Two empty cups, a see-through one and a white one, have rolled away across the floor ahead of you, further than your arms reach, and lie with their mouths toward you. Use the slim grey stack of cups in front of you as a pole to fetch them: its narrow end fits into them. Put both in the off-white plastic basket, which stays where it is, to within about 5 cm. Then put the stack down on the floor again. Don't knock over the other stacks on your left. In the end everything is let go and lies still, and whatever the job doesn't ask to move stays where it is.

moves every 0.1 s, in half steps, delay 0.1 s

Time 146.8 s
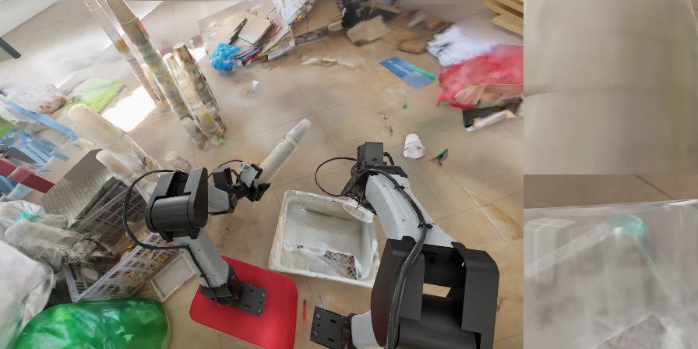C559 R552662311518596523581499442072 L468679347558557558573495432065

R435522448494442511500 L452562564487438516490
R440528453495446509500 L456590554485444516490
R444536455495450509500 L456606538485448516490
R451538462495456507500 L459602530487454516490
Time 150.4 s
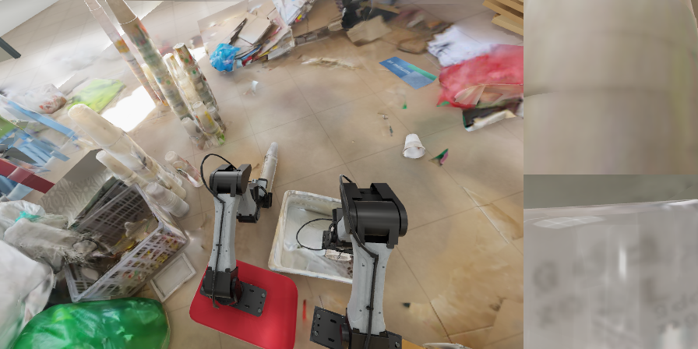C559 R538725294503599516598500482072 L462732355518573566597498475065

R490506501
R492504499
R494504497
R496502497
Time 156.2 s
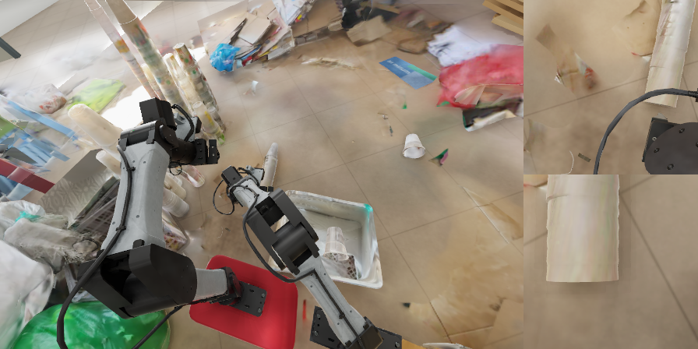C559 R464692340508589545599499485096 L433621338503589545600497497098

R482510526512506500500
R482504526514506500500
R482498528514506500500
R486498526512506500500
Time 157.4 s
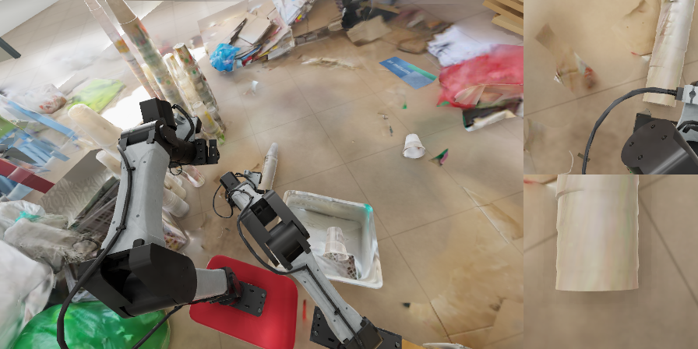C559 R461698342509588547599499485096 L433621338504590544600497497098

R496490514508504501500
R499494510
R499496508
R499496506
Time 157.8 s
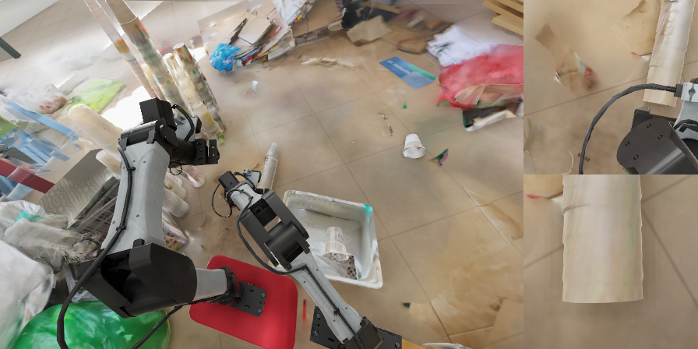C559 R461697343509586550599499483096 L433621338504590544600497497098

hold
hold
hold
R502520510506500499500
R503542521510500498500
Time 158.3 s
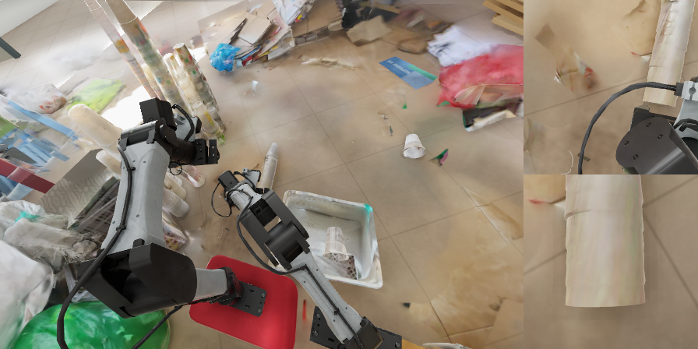C559 R460697345508585552599501483096 L433621338504590544600497497098

R511566524515500492500
R519582525516500488500
R521568521514500486500
R520566525514500486500
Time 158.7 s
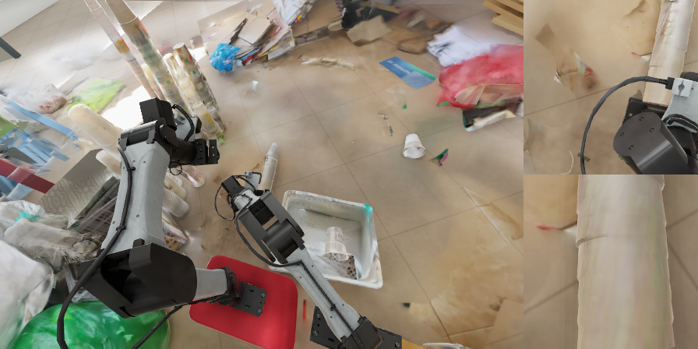C559 R460709349510579560598502482096 L433621338504590544600497497098

R515562535520500489500
R513552532518498489500
R517562519510498487500
R518564517508500489500
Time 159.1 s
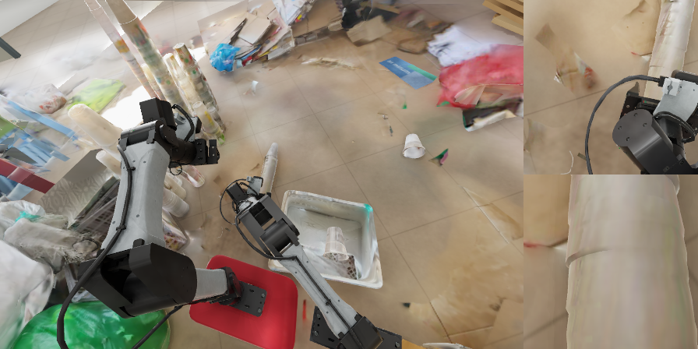C559 R460719353511573568598502482096 L433621338504590544600497497098

R514542512505500491500
R515542506501500492500
R511536508
R509532509
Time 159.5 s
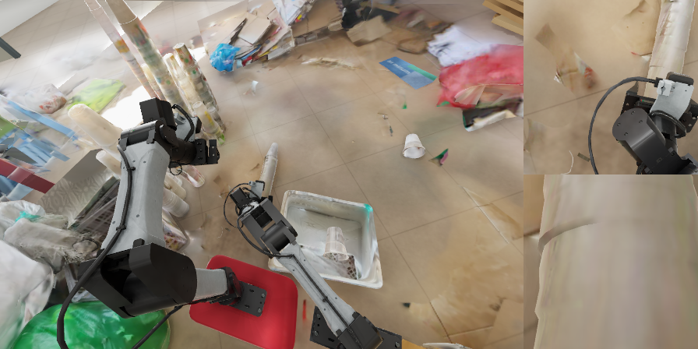C559 R460728355513570570598500481096 L433621338504590544600497497098

R514524514
R517514523
R518504531
R517504521
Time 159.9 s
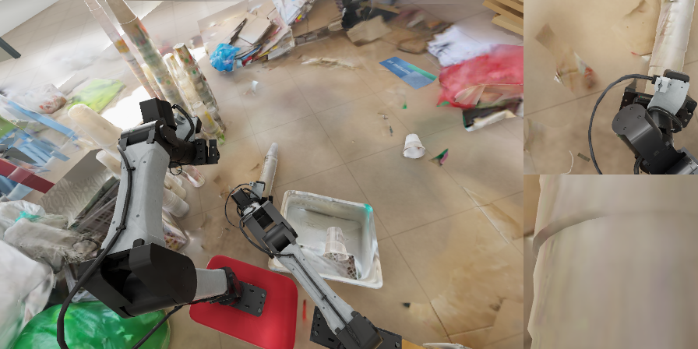C559 R461731358513569571598501481096 L433621338504590544600497497098

R516506513497498495500
R515510508495496495500
R514510512495496495500
R516508515495496495500
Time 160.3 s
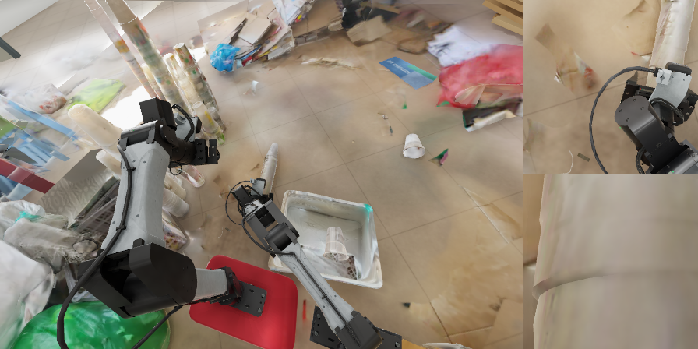C559 R462731361514568572598500481096 L433621338504590544600497497098

R516508517495496495500
R513510508492496497500
R514512502492498497500
R512514498492498497500
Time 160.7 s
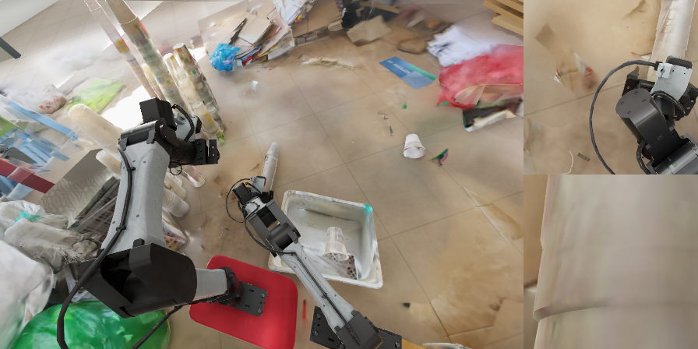C559 R462730363514568572598499481096 L433621338504590544600497497098

R512512498494498499500
R512512498494498499500
R512512498494498497460
R510512498494498497460
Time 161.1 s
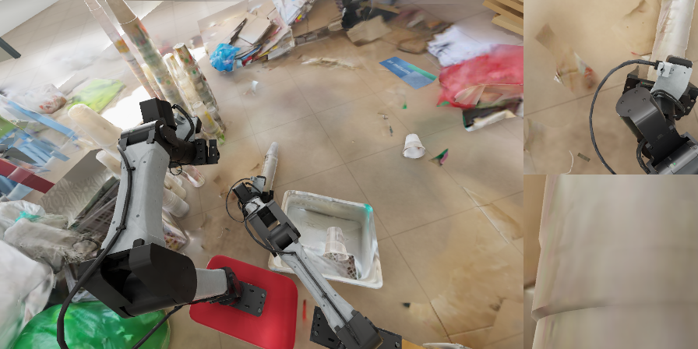C559 R462730363515568571598499481076 L433621338504590544600497497098

R509510497494498499460
R503510494496498499460
R501508494496498499460
R501508494496498499460
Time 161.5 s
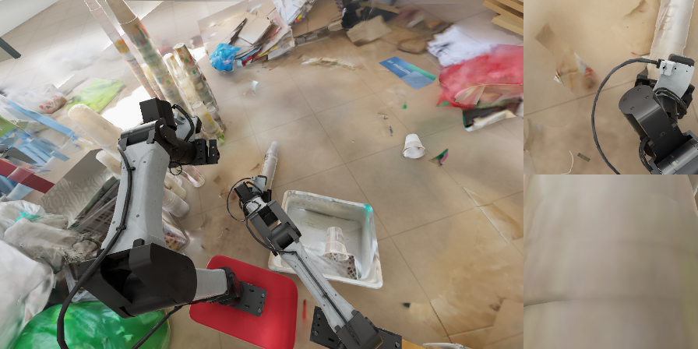C559 R463731363515569571598498481066 L433621338504590544600497497098

R501508494
R501508496
R501508496
R501506496
R501506496
R501506496
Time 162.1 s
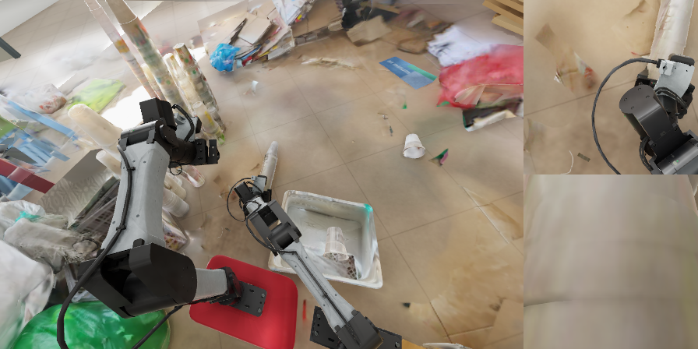C559 R463731363515569571598498481066 L433621338504590544600497497098

R501506496
R501506496
R501482496
R501458496
R501420494496498501490
R496384497
R489352506501500506490
R481330517507502507490
